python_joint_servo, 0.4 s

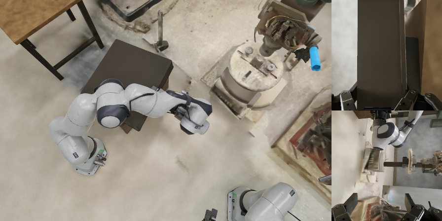R joints 56 -64 79 -137 -12 79 14, -83 -227 383, 98 -6 -19, 19 -1 98, 88. L joints -34 42 -37 -99 67 46 -64, 391 196 268, 35 94 -2, -1 -2 -100, 77. Camera -18 -6 1343, 28 9 -95, 30 -95 0
right.servo_j([0.982, -1.125, 1.376, -2.396, -0.209, 1.387, 0.239])
right.gripper.move(0.088)
left.servo_j([-0.596, 0.736, -0.651, -1.720, 1.165, 0.807, -1.112])
left.gripper.move(0.077)

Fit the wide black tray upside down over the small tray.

left.servo_j([-0.610, 0.752, -0.656, -1.702, 1.130, 0.800, -1.147])
left.gripper.move(0.036)
